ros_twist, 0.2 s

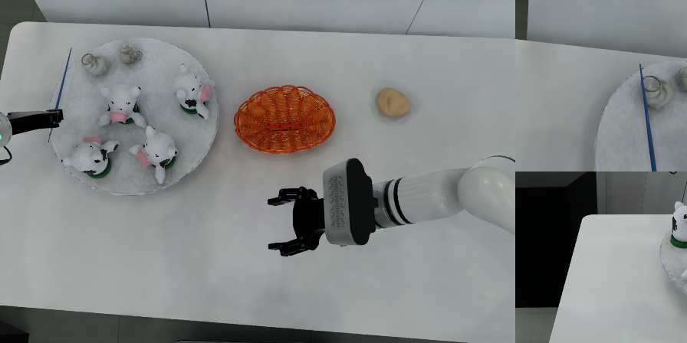R 292 -34 169, -1 71 -70, 100 1 0, 62. L 487 345 122, 50 -26 -83, -10 -97 24, 3. Camera 148 -3 925, 29 0 -96, 1 -100 0

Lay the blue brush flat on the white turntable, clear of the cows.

right_twist: {linear: {x: 0.000, y: 0.000, z: 0.000}, angular: {x: 0.00, y: 0.00, z: 0.00}}
right_gripper: {position: 0.062}
left_twist: {linear: {x: -0.002, y: -0.003, z: -0.009}, angular: {x: -0.01, y: 0.02, z: 0.01}}
left_gripper: {position: 0.000}
